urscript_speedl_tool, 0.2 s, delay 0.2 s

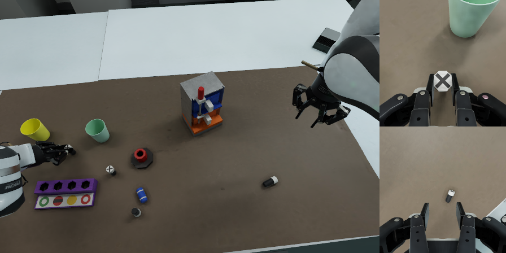R 335 517 331, 2 100 -6, 72 -6 -69, 44. L -489 763 352, 38 75 54, 82 0 -57, 24. Camera 810, 0 86 51, 100 0 0

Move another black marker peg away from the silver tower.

speedl(in_tool([0.000, 0.000, 0.000, 0.00, 0.00, 0.00]), a=5) # right
rq_move(128) # right
speedl(in_tool([-0.003, -0.008, 0.002, 0.00, 0.00, 0.00]), a=5) # left
rq_move(130) # left
